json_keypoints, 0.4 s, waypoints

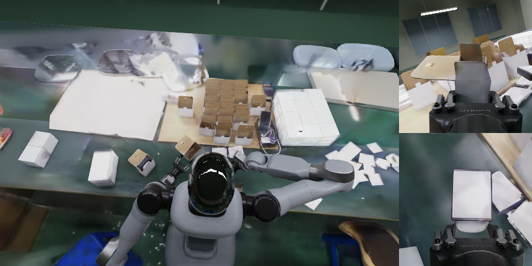R 305 -129 76, 21 36 -91, 88 -48 1, 59. L 342 115 141, 87 -48 -11, -49 -82 -31, 52. Camera -184 28 1355, 49 3 -87, 8 -100 1
{"right": {"points": [279.5, -172.9, 185.3, 269.8, -110.4, 75.9, 339.4, -148.0, 76.9]}, "left": {"points": [237.5, 172.2, 154.2, 324.6, 85.7, 129.8, 359.5, 144.2, 152.2]}}

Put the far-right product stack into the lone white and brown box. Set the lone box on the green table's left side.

{"right": {"points": [242.6, -66.7, 207.5, 255.0, -20.1, 96.0, 285.2, -42.9, 96.2]}, "left": {"points": [254.4, 209.2, 152.9, 352.7, 140.0, 120.3, 373.0, 176.5, 172.2]}}
